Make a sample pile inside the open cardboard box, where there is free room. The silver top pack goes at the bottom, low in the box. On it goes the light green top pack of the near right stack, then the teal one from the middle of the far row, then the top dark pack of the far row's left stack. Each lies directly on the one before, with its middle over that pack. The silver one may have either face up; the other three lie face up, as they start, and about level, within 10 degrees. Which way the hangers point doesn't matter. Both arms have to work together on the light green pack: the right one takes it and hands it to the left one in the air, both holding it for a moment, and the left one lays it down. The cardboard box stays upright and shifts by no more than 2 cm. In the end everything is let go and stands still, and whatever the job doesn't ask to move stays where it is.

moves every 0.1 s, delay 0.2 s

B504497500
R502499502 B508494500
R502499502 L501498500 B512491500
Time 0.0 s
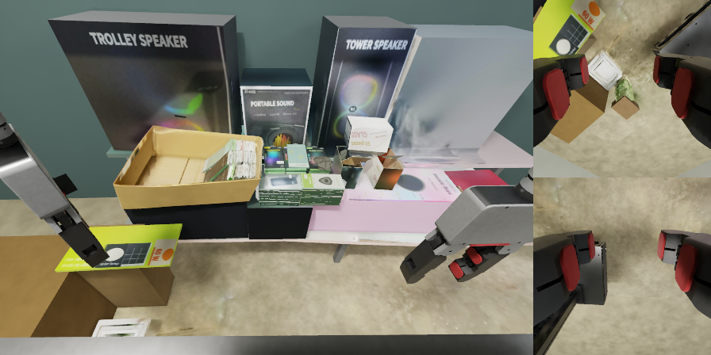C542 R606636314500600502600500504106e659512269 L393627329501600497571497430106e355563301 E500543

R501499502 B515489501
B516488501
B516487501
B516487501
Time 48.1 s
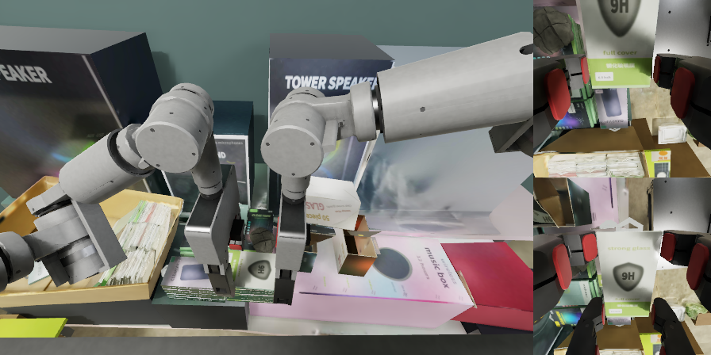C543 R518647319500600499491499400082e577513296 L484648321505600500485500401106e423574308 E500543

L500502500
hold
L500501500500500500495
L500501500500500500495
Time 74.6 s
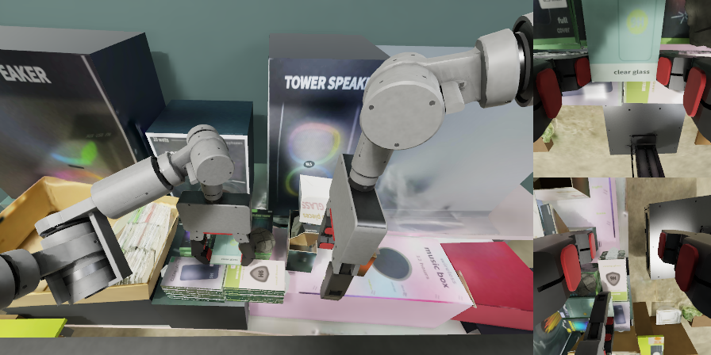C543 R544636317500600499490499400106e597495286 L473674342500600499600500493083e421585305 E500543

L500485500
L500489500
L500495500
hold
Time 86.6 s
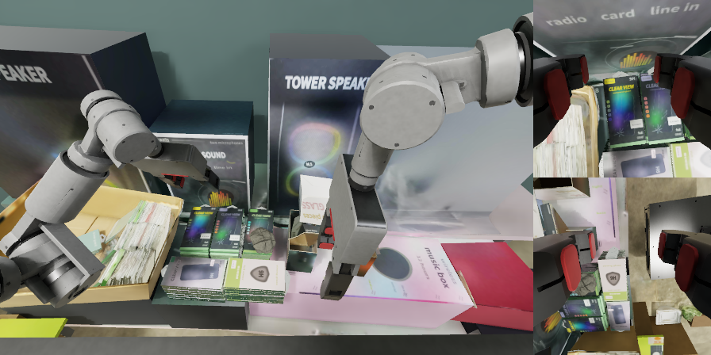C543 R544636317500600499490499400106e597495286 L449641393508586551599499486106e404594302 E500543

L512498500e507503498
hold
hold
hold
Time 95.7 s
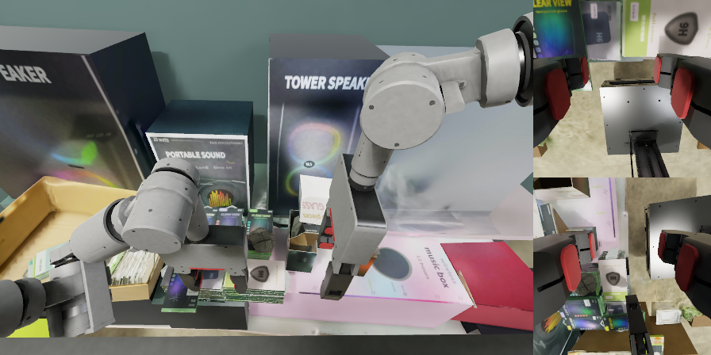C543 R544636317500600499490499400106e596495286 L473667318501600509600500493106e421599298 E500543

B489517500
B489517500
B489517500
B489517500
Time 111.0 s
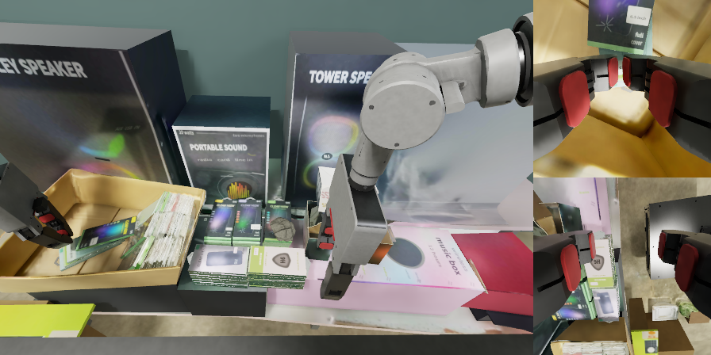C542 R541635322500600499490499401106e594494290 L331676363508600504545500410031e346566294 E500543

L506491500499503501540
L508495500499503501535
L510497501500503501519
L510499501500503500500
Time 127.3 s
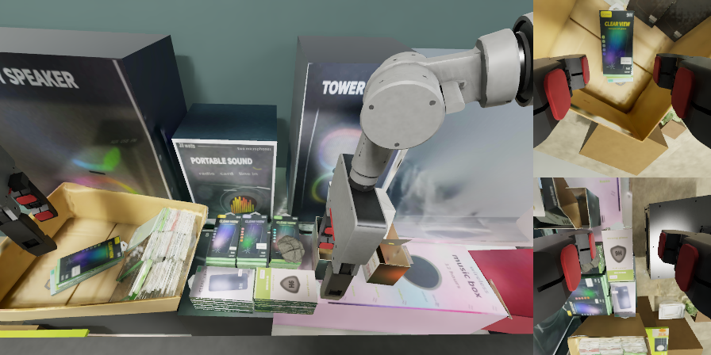C542 R544638319500600499489499401106e596497288 L354640343500600500549500413106e343565286 E500543

hold
hold
hold
hold
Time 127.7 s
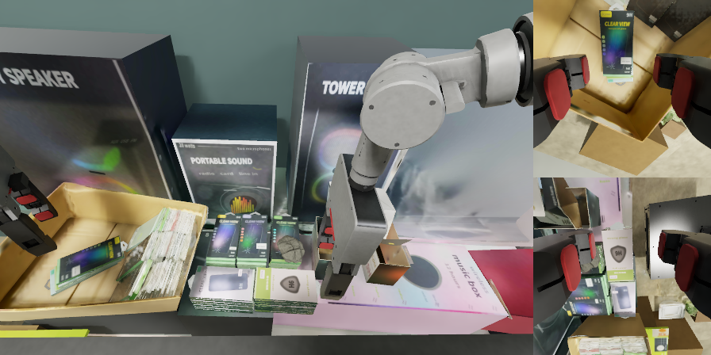C542 R544638319500600499489499401106e596497288 L354640343500600500549500413106e343565286 E500543

done
